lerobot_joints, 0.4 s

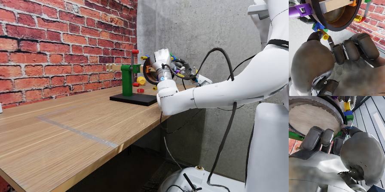R joints -72 -18 -17 -87 26 57 30, 376 -46 250, -5 97 22, -99 -1 -15, 0, tips -52 -161 220, -56 -165 222, -30 -140 134, -6 -137 139, 10 -146 127. L joints 69 19 1 -90 73 -65 60, 363 61 243, 32 -94 -13, 61 9 79, 15, tips -56 158 215, -55 183 217, -28 153 120, -7 157 116, 12 161 110. Camera 28 820 242, 52 -83 -22, -85 -53 0
{"right_j1.pos": -72.0, "right_j2.pos": -18.1, "right_j3.pos": -17.2, "right_j4.pos": -87.1, "right_j5.pos": 25.6, "right_j6.pos": 57.1, "right_j7.pos": 29.6, "right_grip.pos": 0, "right_thumb_x.pos": -52.0, "right_thumb_y.pos": -161.5, "right_thumb_z.pos": 219.7, "right_index_x.pos": -56.0, "right_index_y.pos": -165.4, "right_index_z.pos": 221.9, "right_middle_x.pos": -29.6, "right_middle_y.pos": -139.7, "right_middle_z.pos": 134.5, "right_ring_x.pos": -6.0, "right_ring_y.pos": -137.0, "right_ring_z.pos": 139.4, "right_little_x.pos": 9.6, "right_little_y.pos": -146.5, "right_little_z.pos": 127.1, "left_j1.pos": 69.5, "left_j2.pos": 19.4, "left_j3.pos": 1.5, "left_j4.pos": -89.8, "left_j5.pos": 73.2, "left_j6.pos": -64.7, "left_j7.pos": 60.0, "left_grip.pos": 16, "left_thumb_x.pos": -55.6, "left_thumb_y.pos": 158.1, "left_thumb_z.pos": 215.3, "left_index_x.pos": -55.5, "left_index_y.pos": 183.4, "left_index_z.pos": 216.8, "left_middle_x.pos": -28.0, "left_middle_y.pos": 153.2, "left_middle_z.pos": 119.8, "left_ring_x.pos": -7.5, "left_ring_y.pos": 157.1, "left_ring_z.pos": 116.2, "left_little_x.pos": 11.9, "left_little_y.pos": 161.2, "left_little_z.pos": 110.0}

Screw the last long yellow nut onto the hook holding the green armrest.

{"right_j1.pos": -72.0, "right_j2.pos": -18.1, "right_j3.pos": -17.2, "right_j4.pos": -87.1, "right_j5.pos": 25.6, "right_j6.pos": 57.1, "right_j7.pos": 29.6, "right_grip.pos": 0, "right_thumb_x.pos": -52.4, "right_thumb_y.pos": -161.1, "right_thumb_z.pos": 219.9, "right_index_x.pos": -55.7, "right_index_y.pos": -164.5, "right_index_z.pos": 221.5, "right_middle_x.pos": -29.6, "right_middle_y.pos": -139.8, "right_middle_z.pos": 134.2, "right_ring_x.pos": -6.0, "right_ring_y.pos": -137.0, "right_ring_z.pos": 139.4, "right_little_x.pos": 9.6, "right_little_y.pos": -146.5, "right_little_z.pos": 127.1, "left_j1.pos": 69.0, "left_j2.pos": 18.7, "left_j3.pos": 2.0, "left_j4.pos": -88.9, "left_j5.pos": 76.1, "left_j6.pos": -63.8, "left_j7.pos": 62.4, "left_grip.pos": 0, "left_thumb_x.pos": -55.7, "left_thumb_y.pos": 157.8, "left_thumb_z.pos": 215.5, "left_index_x.pos": -55.5, "left_index_y.pos": 183.3, "left_index_z.pos": 216.8, "left_middle_x.pos": -28.0, "left_middle_y.pos": 153.3, "left_middle_z.pos": 119.7, "left_ring_x.pos": -7.5, "left_ring_y.pos": 157.0, "left_ring_z.pos": 116.3, "left_little_x.pos": 11.9, "left_little_y.pos": 161.2, "left_little_z.pos": 110.0}
